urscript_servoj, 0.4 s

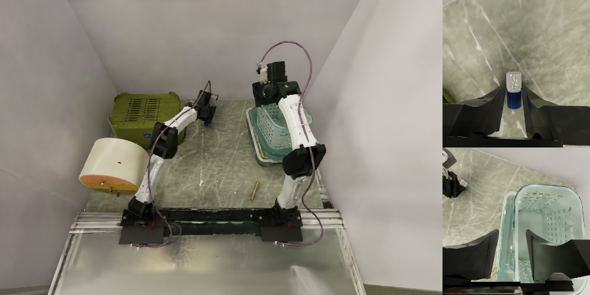R joints 11 107 121 -58 2 -8, 464 -222 288, 71 10 -70, 27 -95 13, 51. L joints -26 148 128 -30 0 0, 567 35 29, 59 -29 -75, -43 -90 1, 28. Camera -200 -4 949, 52 -3 -85, -1 -100 3
servoj([0.1995, 1.8757, 2.1062, -1.0152, 0.0431, -0.1475]) # right
rq_move(109) # right
servoj([-0.4474, 2.5812, 2.2422, -0.5219, 0.0020, 0.0078]) # left
rq_move(175) # left

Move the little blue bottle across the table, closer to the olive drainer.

rq_move(113) # right
servoj([-0.4458, 2.5777, 2.2102, -0.4610, -0.0271, -0.0135]) # left
rq_move(99) # left
